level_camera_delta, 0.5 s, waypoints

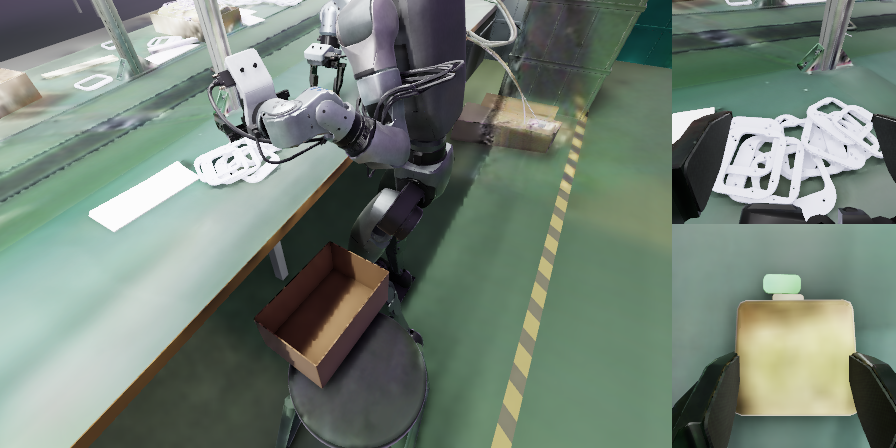R -46 409 846, -17 90 -40, -90 2 43, 54. L -171 283 539, -56 26 79, 81 -4 59, 82. Camera 424, -3 73 68, 100 4 0

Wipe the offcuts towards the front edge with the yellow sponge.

R469498474500438502459 L500500500
